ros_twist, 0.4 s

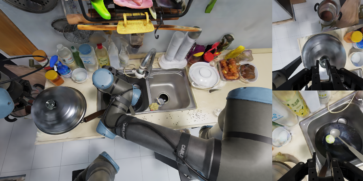R 504 146 163, 32 5 -95, -42 -89 -18, 32. L 418 468 301, 3 11 -99, 97 -24 0, 22. Camera 183 69 863, 37 -13 -92, -15 -99 8

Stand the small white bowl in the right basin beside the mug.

right_twist: {linear: {x: 0.173, y: 0.205, z: -0.054}, angular: {x: 0.01, y: 0.00, z: -0.01}}
right_gripper: {position: 0.032}
left_twist: {linear: {x: 0.005, y: 0.127, z: 0.000}, angular: {x: -0.05, y: 0.03, z: 0.05}}
left_gripper: {position: 0.022}
